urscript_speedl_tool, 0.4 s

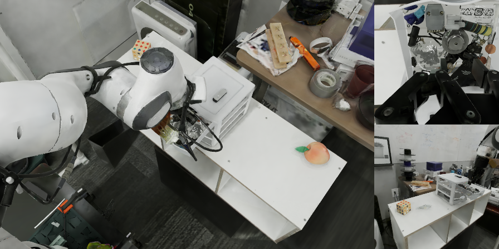R -15 851 473, 13 98 16, -72 -1 69, 40. Camera 1333, 0 89 46, 100 0 0

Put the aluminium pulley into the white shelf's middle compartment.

speedl(in_tool([0.008, 0.002, 0.018, -0.01, -0.02, -0.01]), a=5)
rq_move(140)
